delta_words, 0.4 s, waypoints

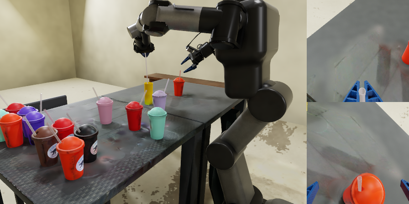R 216 233 1554, -74 64 22, -8 -41 91, 100. L -48 143 1422, 6 58 82, 100 -7 -2, 5. Camera 459, 0 30 95, 100 -1 0

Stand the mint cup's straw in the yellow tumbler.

R open 1 L left 1 down 56 near 1 tipaway 0 close 5
